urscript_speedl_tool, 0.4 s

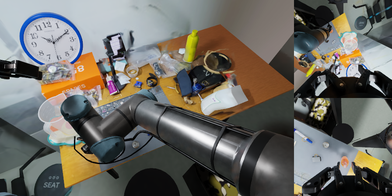R -199 682 227, -1 100 0, -67 0 -74, 46. L -344 338 306, 4 87 49, -100 1 6, 88. Camera 769, -2 83 56, 100 2 0

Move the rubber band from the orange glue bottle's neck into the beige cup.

speedl(in_tool([0.001, 0.000, 0.010, 0.01, 0.00, 0.00]), a=5) # right
rq_move(125) # right
speedl(in_tool([0.000, 0.000, 0.000, 0.00, 0.00, 0.00]), a=5) # left
rq_move(0) # left
